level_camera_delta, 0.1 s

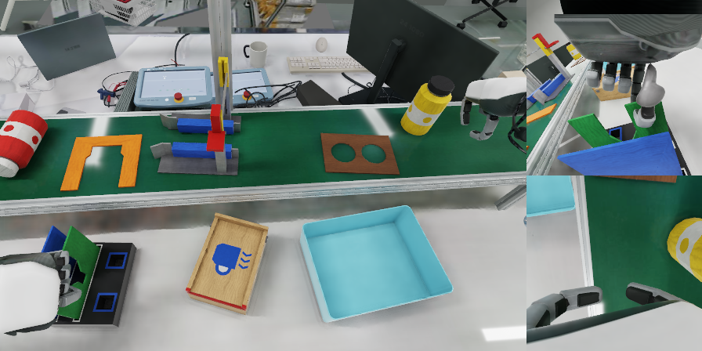R 512 506 496, 0 100 0, -7 0 100, 23, tips -26 100 206, -24 141 209, -33 93 138, -54 91 136, -77 93 132. L -387 660 154, -9 95 30, 100 8 5, 3, tips 4 119 189, 7 138 192, 21 107 130, 41 110 127, 63 116 119. Camera 825, 4 83 56, 100 -5 0

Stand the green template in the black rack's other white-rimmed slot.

R500500500500500500505i500499500m500500500r500500500 L501503506497500501497t500500500i500500500m500500500l500500500
